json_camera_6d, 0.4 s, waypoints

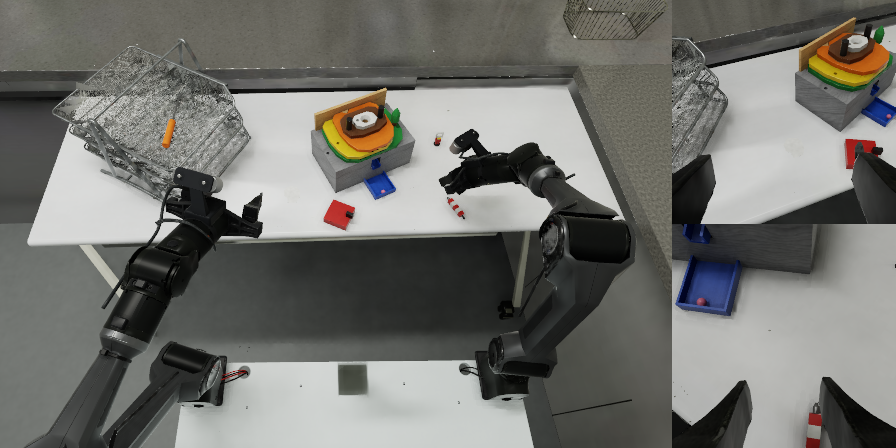R 268 -110 964, -43 1 90, 79 -49 38, 39. L -176 -48 712, 24 -52 82, 96 27 -11, 83. Camera 895, 1 -49 -87
{"right": {"position": [0.268, -0.110, 0.964], "rotation": [-0.445, -0.873, -0.201, 0.787, -0.488, 0.377], "gripper": 0.039}, "left": {"position": [-0.176, -0.048, 0.712], "rotation": [0.164, -0.812, -0.560, 0.956, 0.270, -0.112], "gripper": 0.083}}

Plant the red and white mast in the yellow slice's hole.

{"right": {"position": [0.300, -0.074, 0.977], "rotation": [-0.446, -0.893, -0.058, 0.850, -0.443, 0.286], "gripper": 0.040}, "left": {"position": [-0.176, -0.048, 0.712], "rotation": [0.164, -0.812, -0.560, 0.956, 0.270, -0.112], "gripper": 0.084}}
